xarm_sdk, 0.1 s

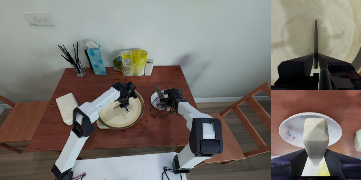R 415 -298 96, 63 14 -76, -22 98 0, 31. L 406 2 96, 28 9 -96, 89 36 29, 9. Camera -71 -67 831, 63 -3 -77, -5 -100 0
right.set_servo_cartesian([414.5, -297.9, 96.3, -179.7, 40.5, -167.2])
right.set_gripper_position(299)
left.set_servo_cartesian([405.5, 1.8, 96.1, 163.2, 1.2, 111.8])
left.set_gripper_position(88)

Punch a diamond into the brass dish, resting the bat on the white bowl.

right.set_servo_cartesian([418.4, -304.3, 81.2, -179.2, 40.2, -168.0])
right.set_gripper_position(0)
left.set_servo_cartesian([405.0, 7.9, 85.9, 163.6, -3.2, 111.9])
left.set_gripper_position(0)
